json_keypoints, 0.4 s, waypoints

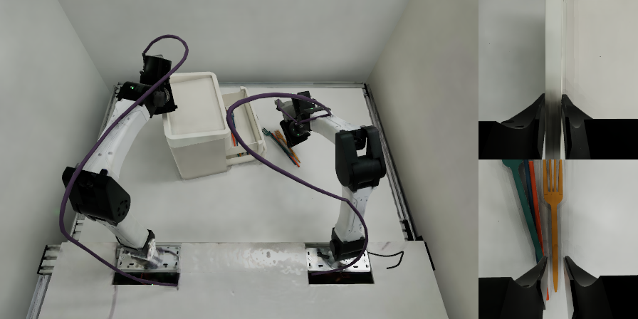R 423 -189 42, 36 19 -91, 49 -87 0, 16. L 415 254 262, 69 18 -70, 25 -97 0, 15. Camera -175 12 950, 50 0 -87, 1 -100 0
{"right": {"points": [380.1, -212.7, 151.9, 414.2, -173.7, 42.2, 431.5, -204.9, 42.3]}, "left": {"points": [332.2, 232.1, 346.2, 419.4, 236.9, 262.0, 410.4, 271.2, 262.1]}}

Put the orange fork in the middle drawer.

{"right": {"points": [378.8, -212.9, 120.9, 411.1, -173.3, 10.9, 428.6, -204.7, 10.6]}, "left": {"points": [334.9, 232.1, 342.4, 418.1, 244.2, 256.2, 413.0, 263.6, 256.3]}}
